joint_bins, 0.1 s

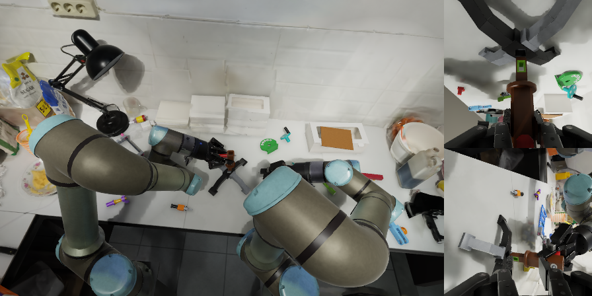R joints 45 -92 129 -78 -43 -57, 391 -190 170, 15 88 -44, 8 44 90, 34. L joints 62 -67 128 -195 -137 38, 458 -51 158, 7 -87 -50, 100 8 0, 29. Camera -96 -38 1053, 56 2 -83, 6 -100 2

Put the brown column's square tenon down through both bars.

128 128 128 128 128 128 98 128 128 128 127 128 128 0
